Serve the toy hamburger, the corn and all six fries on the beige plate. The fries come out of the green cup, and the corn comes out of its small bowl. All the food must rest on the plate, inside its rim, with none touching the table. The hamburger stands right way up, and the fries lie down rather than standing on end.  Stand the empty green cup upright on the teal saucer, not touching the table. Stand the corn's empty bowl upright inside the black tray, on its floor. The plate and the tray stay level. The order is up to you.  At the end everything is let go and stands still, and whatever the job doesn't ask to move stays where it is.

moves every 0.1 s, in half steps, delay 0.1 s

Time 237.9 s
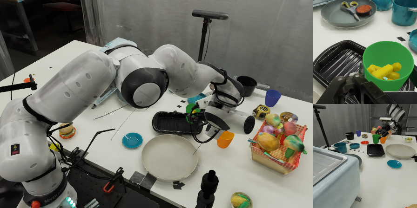C540 R540695467455549574586501552067e482587384

hold
hold
hold
hold
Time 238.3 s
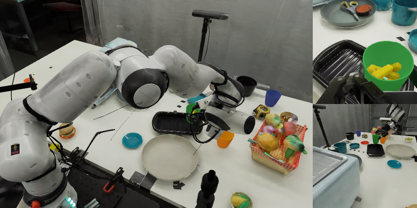C540 R540695467455549574586500552067e482587384

R493482476494500496490
R489462454488500492490
R480456427482500488490
R470452409478502487490
R461456399478502487490
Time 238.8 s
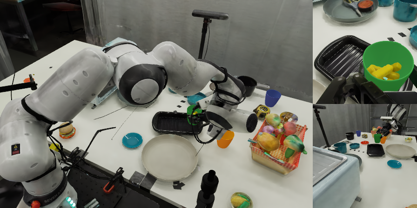C540 R541693461455554571585501553067e481583384

R457470395478502485490
R453482393478502485490
R451490393480502483490
R456494419486500486490
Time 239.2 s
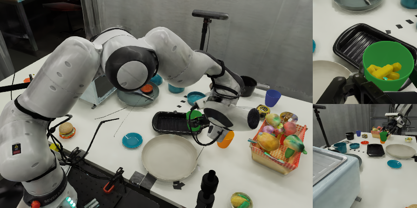C540 R538689445459565564585503552067e475571381

R456492419486500484490
R458494413484500484490
R457494403482498482490
R462490423486498484490
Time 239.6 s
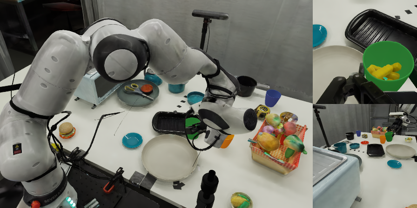C540 R535690433462572558586504552067e471565379

R460496421486498482490
R460504417486498482490
R458512409484496482490
R458532413477496479490
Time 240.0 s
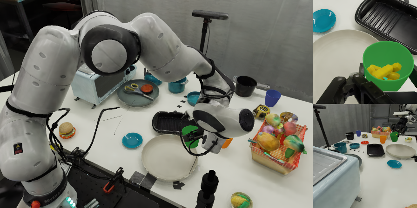C540 R533691423465578553586503551067e467560378

R460548419471496475490
R463544451463496471490
R463536477459496469490
R468522497455496467490
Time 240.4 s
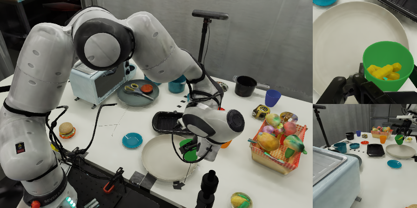C540 R531699413473588540586503552067e464557379

R472514505455498467490
R474510505455498467490
R476510499455500467490
R476510495457500467490
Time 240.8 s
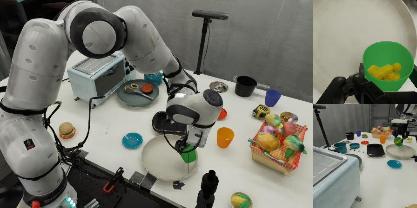C540 R529704415489598514585502552067e456556389

R478508495459500469490
R476508493461498471490
R478508493461498471490
R480510493461498471490
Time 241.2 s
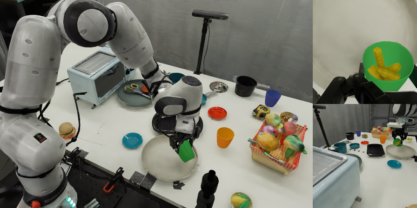C540 R526705417503600492585502552067e447557398

R480510495463498471490
R480510495463498473490
R482510494465498475490
R478508489469498477490
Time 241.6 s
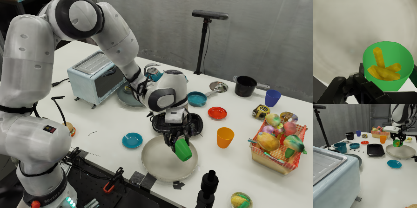C540 R523705418516595473586501552067e436561409

R474506483471498481490
R469502477474498485490
R467500475474498487490
R465498475476498487490
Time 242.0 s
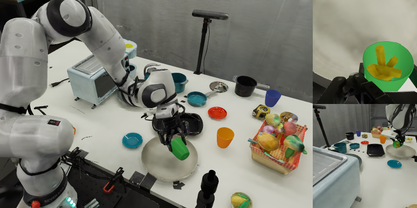C540 R520705418525588460586499552067e425566418

R463498475476498489490
R461498475476498489490
R461498475476498489490
R463500473476498489490
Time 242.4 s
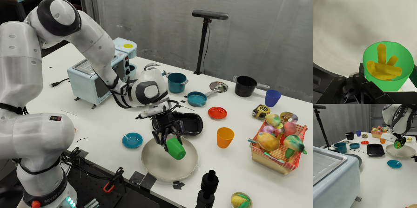C540 R516704417531581450586499552067e415571422

R465500471474498487490
R467500471474498487490
R469500471474498489490
R471498473474498489490
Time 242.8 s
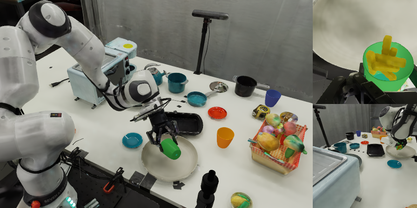C540 R511704416537572441585498552067e406577425

R473498475474498489490
R475498473476498489490
R475498471478498491490
R473500461482500494490
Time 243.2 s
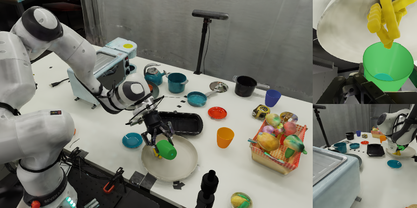C540 R507703414542562434585498552067e398582427

R471502453486500496490
R467504449490500500490
R463508445494500502490
R453516453498500506490
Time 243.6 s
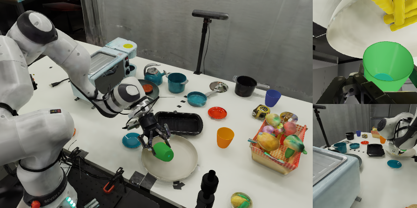C540 R504703409544556430585498552067e393585427

R445524463502498508490
R446530485506498510490
R446534501510498512490
R454532519512500514490
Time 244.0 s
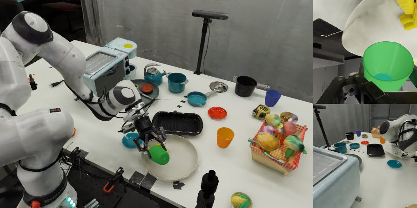C540 R499705408546555430585497553067e390586426

R465530529514502516490
R485526536514504516490
R501522540514504518490
R521522539512504518490
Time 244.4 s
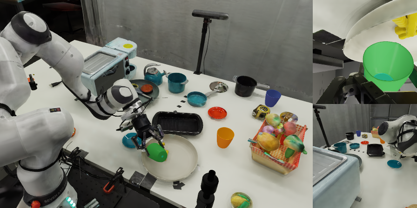C540 R499706414547557433584496555067e390585426

R535520539510506518490
R547520539506504518490
R555520541504504518490
R561522536502502518490
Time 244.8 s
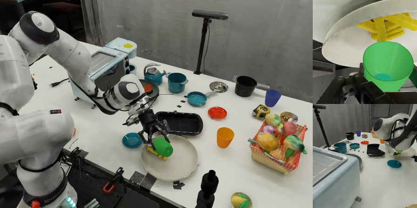C540 R507706421545561435585494553067e397586428

R565524532502500516490
R565518520504500518490
R556512509504500518490
R538510501504500518490
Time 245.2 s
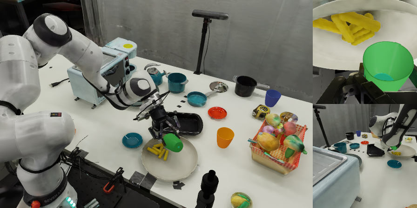C540 R518705426543564436585495552067e406588430

R528486489513498522490
R522462481521498527490
R508466484521498525490
R494480488521498523490
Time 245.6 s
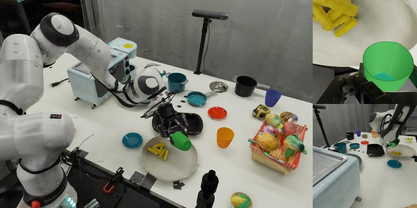C540 R526700425541567438585496552067e411586430

R478500493517498522490
R472512493512496518490
R472518493508496516490
R474520493508496514490
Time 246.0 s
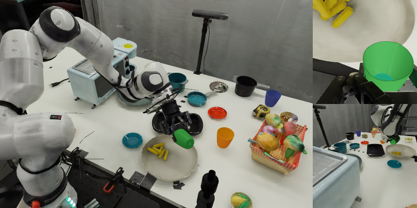C540 R526698425538571441586497552067e414580427

R478516495506498512490
R486510498506498510490
R494504500504500506490
hold
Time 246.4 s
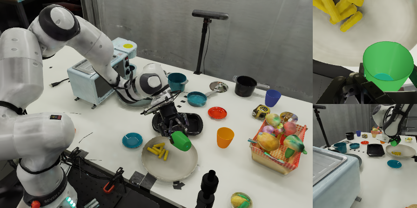C540 R523700424536574443585500553067e414578426

hold
hold
hold
hold
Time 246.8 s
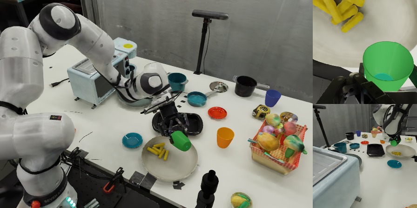C540 R523700424535575444585500553067e415577426

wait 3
R500478500508500506490
R498456502518498512490
R482444506531494519490
R464438509541492527490
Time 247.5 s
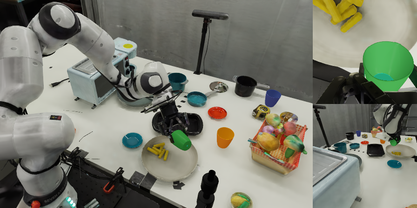C540 R524699425534577446585500553067e416574424

R442444512547490535490
R428454514549488539490
R420464518549486539490
R415474522549486539490
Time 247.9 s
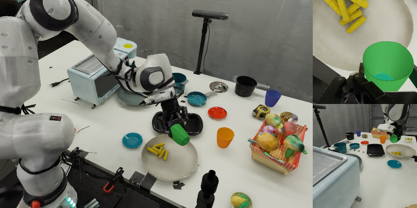C540 R519691427524591466581500558067e421558410

R411484524549486539490
R411490524547486539490
R413490524547484539490
R417490522545484537490
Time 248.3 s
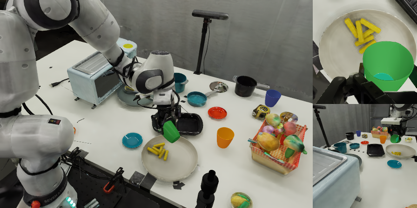C540 R509690430509599486578502563067e427548398

R421490520543484535490
R420490518541486535490
R418492518539486537490
R416494518537484539490
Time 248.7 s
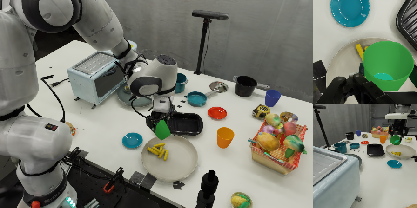C540 R499690434492599509573500568067e432544388

R416494518537484541490
R418494516535484541490
R420496516535486543490
R423496520535486543490
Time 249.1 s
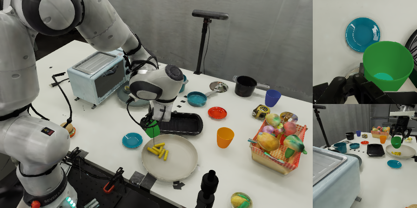C540 R487689438469591527567500574067e435543384

R429502522533486543490
R435512520533486543490
R440528518529484543490
R444540515527484543490
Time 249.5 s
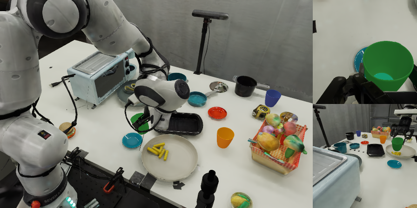C540 R476687441449576541562498579067e439546386

R450554515525484543490
R454564515523486545490
R464572511517488538490
R474576507513490530490
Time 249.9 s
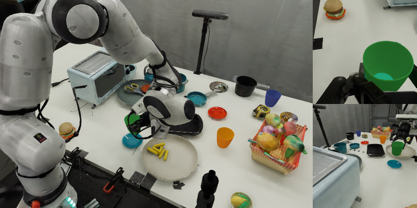C540 R470691443435560546557498582067e447552392

R482568504507494524490
R488558502502496518490
R492546500500498512490
R494538498498498510490
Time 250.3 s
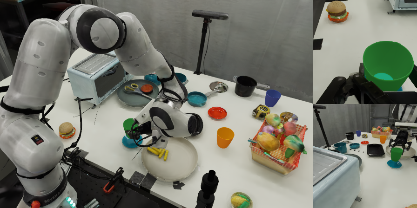C540 R468701444429552547554498584067e455562398

R494532498498498508490
R494528496496500508490
R492526496496500508490
R492526494496500508490
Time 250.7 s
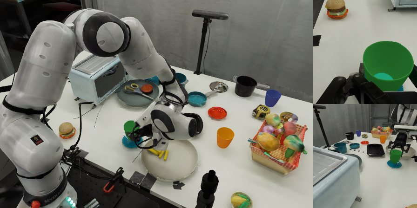C540 R468703445428551547554497584067e457565400

R492528494496500508490
R492524494496500508490
R492520492496500508490
R492516492496500508490
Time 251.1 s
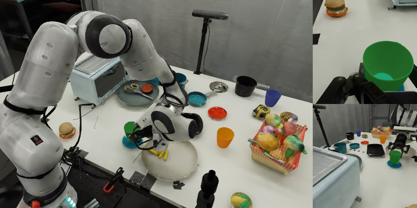C540 R468705445428551547554497584067e458566401

R492514492496500506490
R492512494496500506490
R490512494496500508490
R492510494496500506521
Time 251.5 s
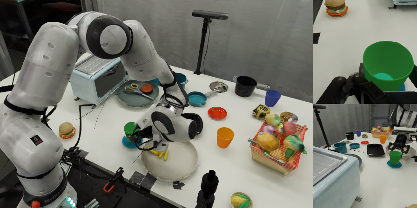C540 R467706444428551547553498584067e458567401

R494508496496500506521
R498504498498500504521
R500500500498502502514
R502498500498502500505
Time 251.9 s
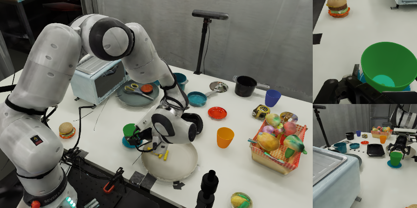C540 R467707444427549546553500585088e459569402

R502496500
R500496500
hold
hold
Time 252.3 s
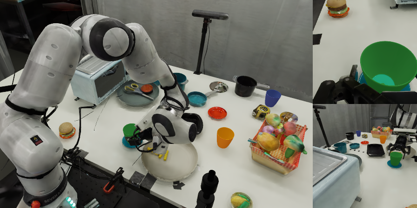C540 R467707444427549547554500584087e459569402

hold
hold
hold
hold
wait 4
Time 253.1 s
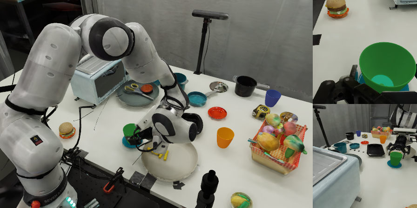C540 R467707444427549547554500584087e459568402

hold
hold
hold
hold
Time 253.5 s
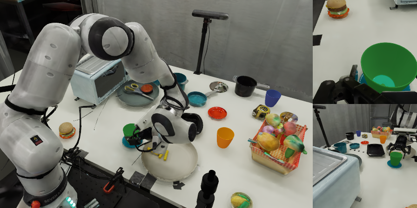C540 R467707444427550547554500584087e459568401

hold
R510492496
R520482487
R541462475
R559444460
